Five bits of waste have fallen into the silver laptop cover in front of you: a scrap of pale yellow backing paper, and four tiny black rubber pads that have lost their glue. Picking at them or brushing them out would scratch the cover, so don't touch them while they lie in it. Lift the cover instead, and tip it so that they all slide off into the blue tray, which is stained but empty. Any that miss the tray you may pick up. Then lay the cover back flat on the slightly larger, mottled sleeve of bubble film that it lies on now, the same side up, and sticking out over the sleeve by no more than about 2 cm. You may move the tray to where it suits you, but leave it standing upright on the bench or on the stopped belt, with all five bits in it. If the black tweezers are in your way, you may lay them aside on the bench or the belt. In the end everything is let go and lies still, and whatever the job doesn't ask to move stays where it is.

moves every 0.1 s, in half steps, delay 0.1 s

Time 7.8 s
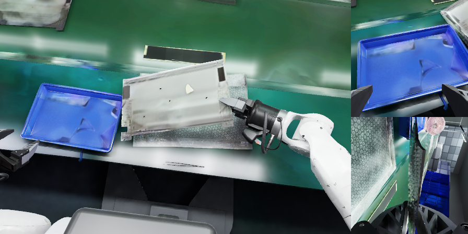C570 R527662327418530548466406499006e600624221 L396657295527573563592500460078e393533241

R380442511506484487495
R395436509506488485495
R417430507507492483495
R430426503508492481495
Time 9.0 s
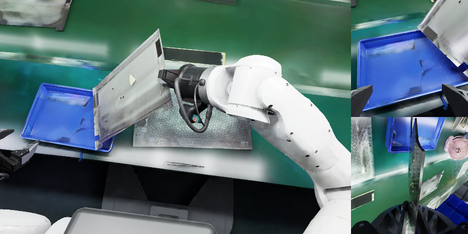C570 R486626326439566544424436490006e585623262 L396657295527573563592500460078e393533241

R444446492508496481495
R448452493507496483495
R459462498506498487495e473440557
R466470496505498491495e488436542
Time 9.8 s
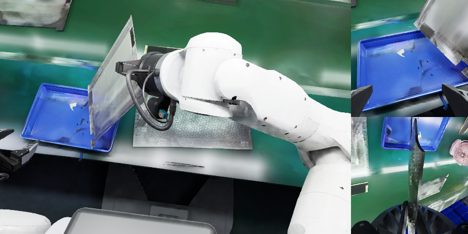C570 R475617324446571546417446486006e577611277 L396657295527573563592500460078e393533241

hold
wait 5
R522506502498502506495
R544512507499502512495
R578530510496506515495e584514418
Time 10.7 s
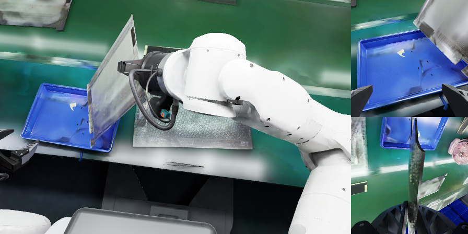C570 R478617324443568546420442485006e582612271 L396657295527573563592500460078e393533241

R599544510495508517495e594514392
R634560512494514521495
R655576510493516525495
R676600505490518528495
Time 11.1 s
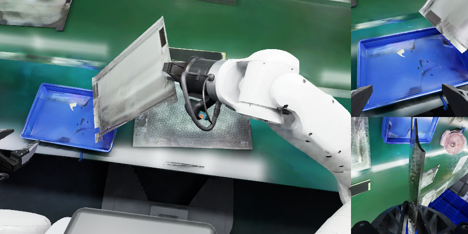C570 R499623327432556548432428488006e598612248 L396657295527573563592500460078e393533241

R687614500487520530495
R683630493487518530495e537422367
R674634488489516530495e518440416
R639648480487512530495
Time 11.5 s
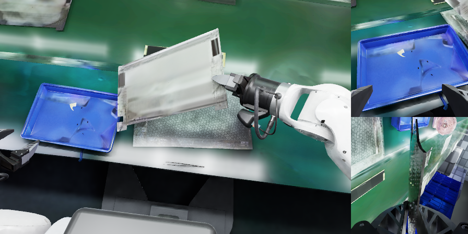C570 R532640329425537555452412494006e608605223 L396657295527573563592500460078e393533241

R608648479488510528495
R568638487492508527495
R545636494496506528495
R520608497498502522495e457604511
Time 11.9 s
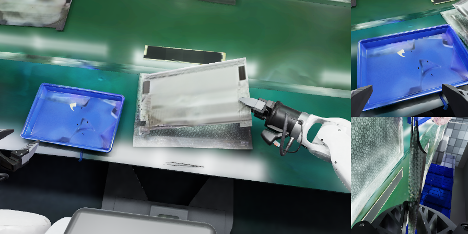C570 R550669326422526556468405500006e605612220 L396657295527573563592500460078e393533241

R505582504498502514495e461580512
R496546505501502511495
R497534503500502506495
R497514503501502498515
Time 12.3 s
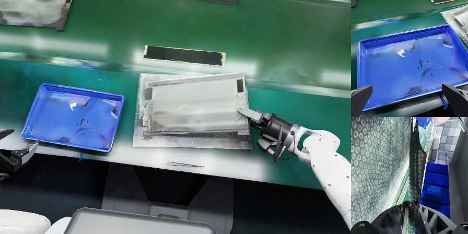C570 R551682326421522557474403501006e600624222 L396657295527573563592500460078e393533241

R498508501500500492515
R499510498499498481527
R502518499498500470517
R499520498499500466524
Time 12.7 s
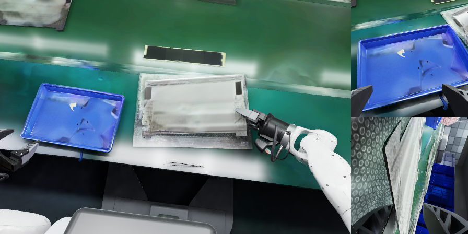C570 R550685326424533557461408501034e600624222 L396657295527573563592500460078e393533241

R497522497499500468517
R495522496498500470525
R492520498500500471518
R494512498500498477521
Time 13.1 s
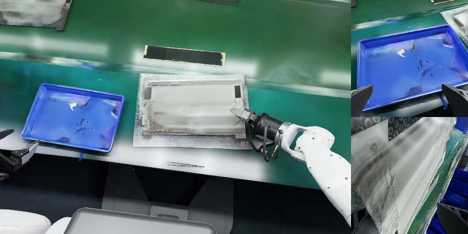C570 R549690326435551557440420502070e602620220 L396657295527573563592500460078e393533241

R497508497499498481513
R509506496500500487506
R518504497500500494500
R528504498
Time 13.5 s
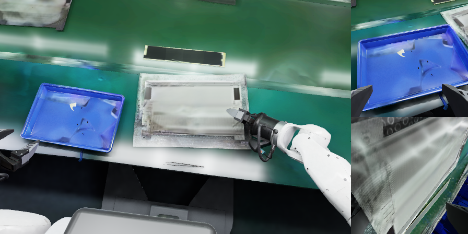C570 R550691326439556556434425502079e603619220 L396657295527573563592500460078e393533241

R532500497
R537486494
R542474491
R551456482
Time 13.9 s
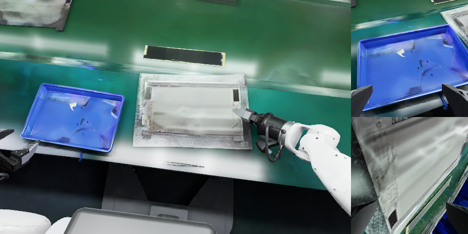C570 R557688325439555557434425502079e605614219 L396657295527573563592500460078e393533241

R555442474
R560438474
R558438473
R544454479
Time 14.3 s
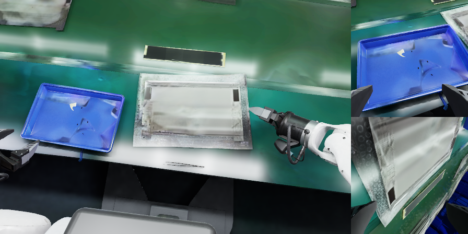C570 R567675321438554557435424502079e608601217 L396657295527573563592500460078e393533241

R532470484
R515486490
R508498494
hold
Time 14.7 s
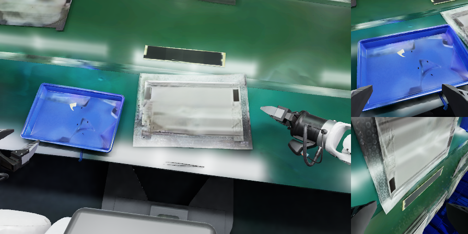C570 R571671320439556556433426502079e610592217 L396657295527573563592500460078e393533241

hold
hold
hold
hold
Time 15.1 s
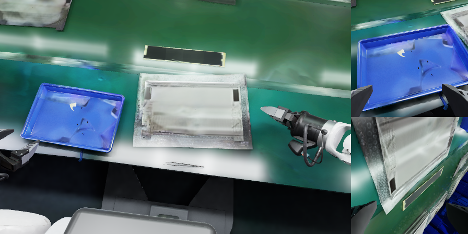C570 R571671320439556556433426502079e610592217 L396657295527573563592500460078e393533241

hold
hold
hold
hold
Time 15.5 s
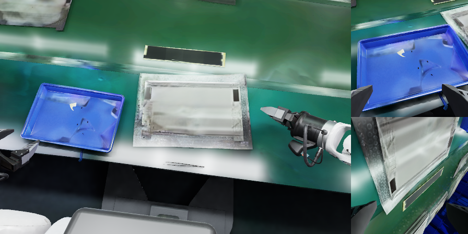C570 R571671319439556556433426502079e610592217 L396657295527573563592500460078e393533241

hold
hold
hold
hold
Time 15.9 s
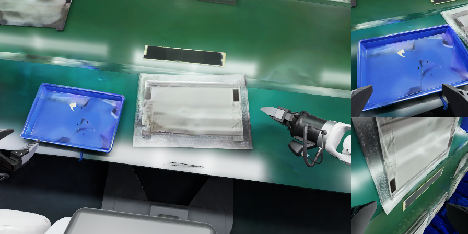C570 R571671319439556556433426502079e610592217 L396657295527573563592500460078e393533241

done
